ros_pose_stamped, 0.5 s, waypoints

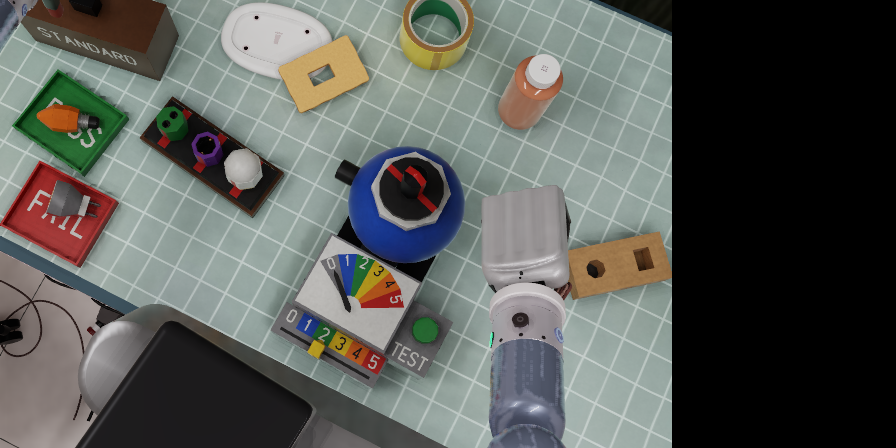R 450 -117 280, 0 2 -100, 87 48 1, 71, tips -14 49 150, -28 133 147, -27 76 81, -46 83 80, -63 89 75. L 533 509 169, 2 -6 -100, 98 19 1, 49, tips 14 58 145, 28 124 143, 26 80 79, 43 81 74, 61 89 69. Camera 230 -36 1109, 19 10 -98, 47 -88 0
right_pose: {position: {x: 0.4497, y: -0.1173, z: 0.2804}, orientation: {x: -0.508, y: -0.862, z: -0.007, w: 0.006}}
right_gripper: {position: 0.0713}
right_thumb: {thumb_x: -0.0135, thumb_y: 0.0490, thumb_z: 0.1498}
right_index: {index_x: -0.0276, index_y: 0.1329, index_z: 0.1475}
right_middle: {middle_x: -0.0273, middle_y: 0.0764, middle_z: 0.0813}
right_ring: {ring_x: -0.0459, ring_y: 0.0826, ring_z: 0.0796}
right_little: {little_x: -0.0635, little_y: 0.0889, little_z: 0.0748}
left_pose: {position: {x: 0.5327, y: 0.5094, z: 0.1685}, orientation: {x: 0.637, y: 0.770, z: -0.017, w: 0.029}}
left_gripper: {position: 0.0495}
left_thumb: {thumb_x: 0.0136, thumb_y: 0.0584, thumb_z: 0.1453}
left_index: {index_x: 0.0282, index_y: 0.1238, index_z: 0.1430}
left_middle: {middle_x: 0.0260, middle_y: 0.0796, middle_z: 0.0790}
left_ring: {ring_x: 0.0432, ring_y: 0.0815, ring_z: 0.0742}
left_little: {little_x: 0.0611, little_y: 0.0890, little_z: 0.0691}

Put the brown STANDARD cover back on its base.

right_pose: {position: {x: 0.4497, y: -0.1174, z: 0.2804}, orientation: {x: -0.508, y: -0.861, z: -0.007, w: 0.007}}
right_gripper: {position: 0.0775}
left_pose: {position: {x: 0.5377, y: 0.5118, z: 0.1097}, orientation: {x: 0.646, y: 0.764, z: -0.002, w: -0.003}}
left_gripper: {position: 0.0481}
left_thumb: {thumb_x: 0.0136, thumb_y: 0.0589, thumb_z: 0.1452}
left_index: {index_x: 0.0282, index_y: 0.1236, index_z: 0.1430}
